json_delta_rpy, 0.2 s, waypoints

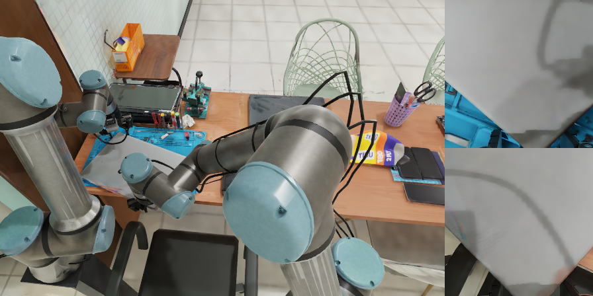R 190 154 19, 15 8 -99, 45 -89 0, 56. L 489 372 23, 13 5 -99, -45 89 -1, 58. Camera -219 -116 887, 61 6 -79, 9 -100 0

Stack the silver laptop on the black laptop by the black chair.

{"right": {"position": {"x": 1.6, "y": 2.1, "z": 0.1}, "grip": 0.49}, "left": {"position": {"x": -2.9, "y": -1.4, "z": 1.6}, "rotation": {"roll": 0.4, "pitch": 0.4, "yaw": 0.0}, "grip": 0.50}}
